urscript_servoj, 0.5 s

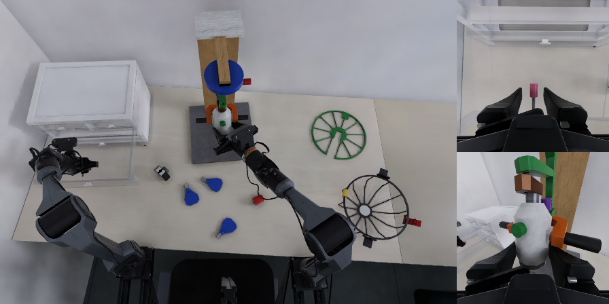R joints 29 100 -62 -9 -22 16, 420 21 251, 76 61 -23, 60 -79 -12, 58. L joints 39 103 -68 -10 48 42, 299 528 102, 24 4 -97, 12 -99 -1, 40. Camera -6 -3 1088, 37 0 -93, 6 -100 2
servoj([0.4978, 1.7500, -1.0850, -0.1636, -0.3783, 0.2745]) # right
rq_move(105) # right
servoj([0.6780, 1.7977, -1.1863, -0.1831, 0.8462, 0.7387]) # left
rq_move(152) # left

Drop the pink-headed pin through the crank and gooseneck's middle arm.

rq_move(133) # right
servoj([0.6720, 1.8007, -1.1835, -0.1977, 0.8255, 0.7555]) # left
rq_move(151) # left
